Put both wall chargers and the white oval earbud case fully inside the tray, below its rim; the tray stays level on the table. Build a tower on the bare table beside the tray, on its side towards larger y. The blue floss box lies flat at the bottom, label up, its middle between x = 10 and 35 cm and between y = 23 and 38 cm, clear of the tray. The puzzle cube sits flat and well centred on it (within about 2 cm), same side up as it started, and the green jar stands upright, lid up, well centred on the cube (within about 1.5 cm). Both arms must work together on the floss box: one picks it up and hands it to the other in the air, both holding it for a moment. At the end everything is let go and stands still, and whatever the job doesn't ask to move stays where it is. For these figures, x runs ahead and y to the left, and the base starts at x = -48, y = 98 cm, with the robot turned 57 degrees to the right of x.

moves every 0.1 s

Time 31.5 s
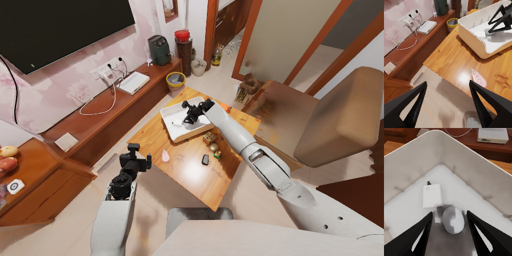C557 R490677388435574518529502596071e573626282 L436657314491560579599515500089e446639163 E500557

R522452493500486493500
R526446488499479489500
R530450479501474487500
R529459470503473487500
R527477460504472487496
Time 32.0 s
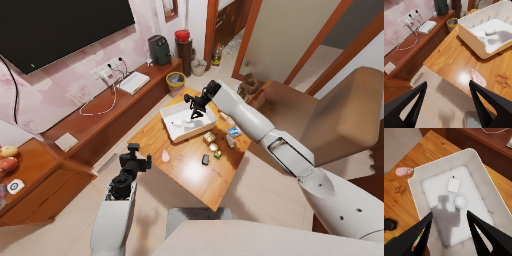C557 R500654376447585493487501599071e589616290 L436657314491560579599515500089e446639163 E500557

R526494454503472486500
R523501453504471487500
R522499456506471488500
R520498456508471489500e535481503
R520497456509471489500e536476504
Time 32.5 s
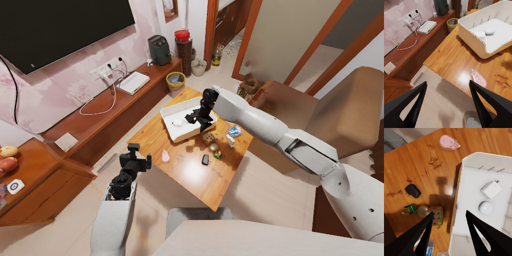C557 R509656350475595479439501579068e605611291 L436657314491560579599515500089e446639163 E500557

R523495457510471490495
R523495458510472491495
R523503452511472492500e536479496
R522510448511471493500e537478495
R521523458511473494500
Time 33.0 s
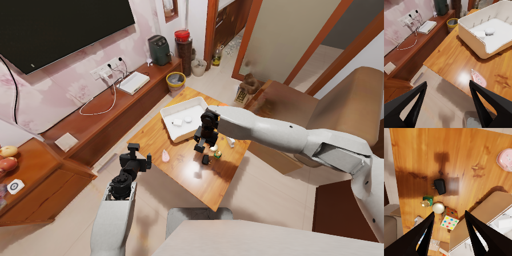C557 R519659326497599490407501538063e619602290 L436657314491560579599515500089e446639163 E500557

R517533473511477496500
R510540485507484498500
R505540489503489499500e503503496
R502528496502495499500e499501500
R503516503
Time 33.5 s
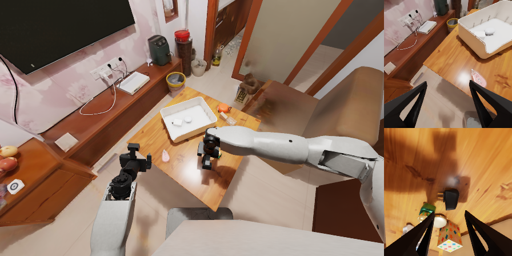C557 R523676319502600499401502517063e624603286 L436657314491560579599515500089e446639163 E500557

R500505506
R499502502
hold
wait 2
R498506500
R496513500500500501500
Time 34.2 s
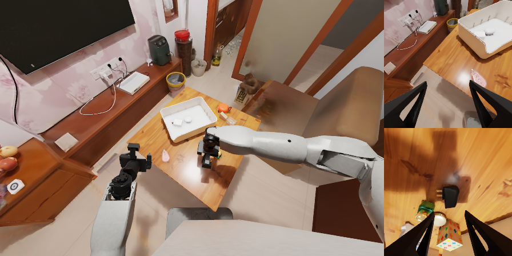C557 R523677322501600501402501517063e623604286 L436657314491560579599515500089e446639163 E500557

R495518500
R497521498
R499518497
R500515497
R500509499
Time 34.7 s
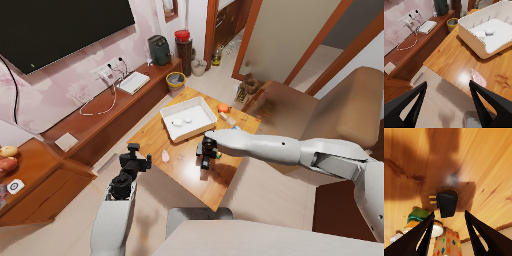C557 R521684322500600501402500518063e621607285 L436657314491560579599515500089e446639163 E500557

R501506500e499508494
R500503499499499500495e499507495
R500505496499500500495
R500502498500500500491
R500500499500500500491
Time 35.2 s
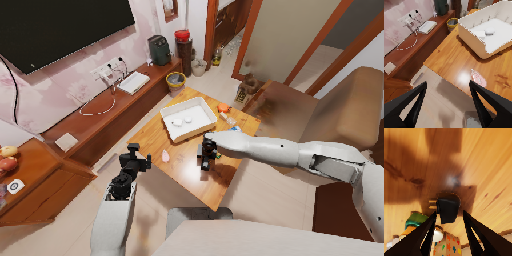C557 R521687321500600500401500517053e621609284 L436657314491560579599515500089e446639163 E500557

R501500500500500500491
R501500500500500500491
R501501500500500500491
R501500500500500500491
R501500500500500500491
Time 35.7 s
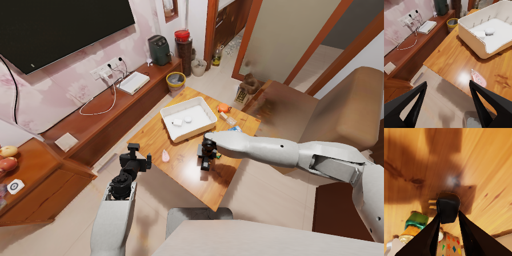C557 R521687321500600500401500517035e621609284 L436657314491560579599515500089e446639163 E500557

R500500500500500500491
R500500500500500500491
R500500500500500500495
R501501500500500500495
R500496500500500500495
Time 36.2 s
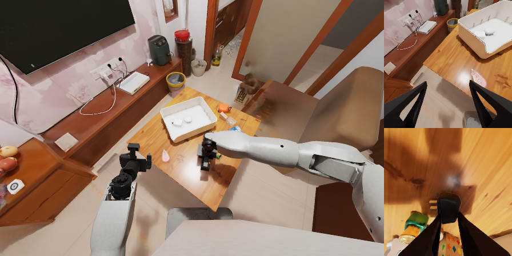C557 R521687321500600500401500517032e621609284 L436657314491560579599515500089e446639163 E500557

R500491500500500500505
R499481500
R499472501
R500470503
R501472503
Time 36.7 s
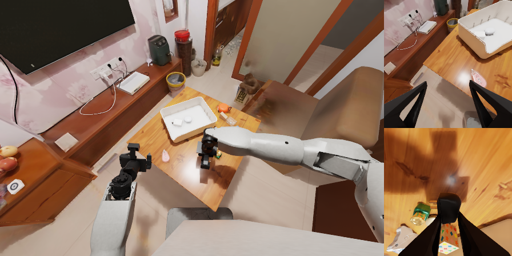C557 R521677320500600500401500516032e622606285 L436657314491560579599515500089e446639163 E500557

R502481501
R501487500
R501493500
R501497500e501495504
Re501495503
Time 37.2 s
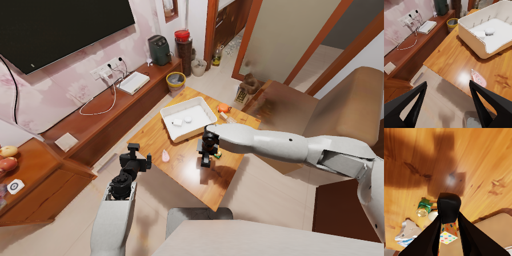C557 R521672321500600500401500516032e623604286 L436657314491560579599515500089e446639163 E500557

R501497502
hold
hold
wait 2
R500494503500501500500
R499488507500502500500
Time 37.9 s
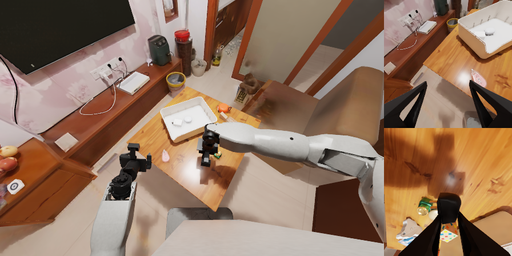C557 R521671321500600500401500517032e623602288 L436657314491560579599515500089e446639163 E500557

R499476517500505500500
R498466525500507500500
R496461542501509500500e491475523
R496463553502511499500e487472527
R494470563502513499500
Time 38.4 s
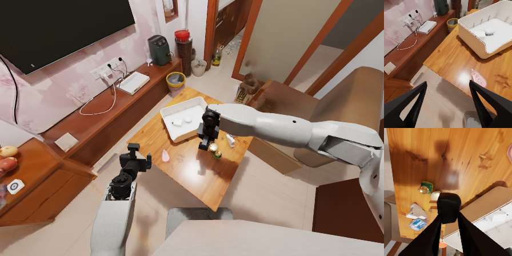C557 R521656338501600499405501532032e619594295 L436657314491560579599515500089e446639163 E500557

R493482564501514500500
R493493563500515500500
R493499562500515499500e467488522
R492504561500515500500e463488521
R490504563501514500500
